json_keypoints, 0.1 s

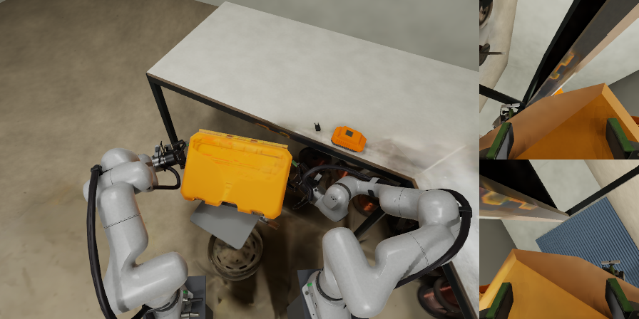R 549 -232 929, 79 61 3, -29 42 -86, 91. L 685 220 929, 31 -95 1, 47 16 87, 91. Camera -178 22 2120, 55 -2 -83, -5 -100 -2
{"right": {"points": [454.3, -305.1, 925.5, 565.5, -255.1, 976.5, 533.2, -208.7, 881.5]}, "left": {"points": [648.7, 334.1, 927.7, 711.6, 228.9, 977.2, 659.3, 210.8, 881.2]}}

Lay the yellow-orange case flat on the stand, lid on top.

{"right": {"points": [455.9, -292.4, 912.9, 571.5, -242.9, 953.6, 527.7, -192.2, 865.3]}, "left": {"points": [651.2, 329.3, 916.2, 718.1, 223.0, 957.2, 653.8, 206.1, 868.6]}}
